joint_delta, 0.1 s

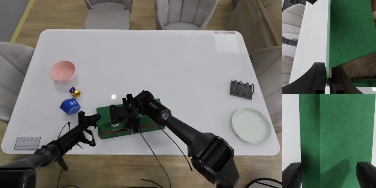R joints 45 111 -95 5 60 -59, 316 40 128, 15 27 -95, 97 17 20, 63. L joints 1 90 -20 51 -51 46, 321 170 109, 72 -58 -37, -51 -8 -86, 2. Camera -3 -5 896, 49 -1 -87, -1 -100 1

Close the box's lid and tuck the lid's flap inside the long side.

R490524478501496494499 L500500500500500500498
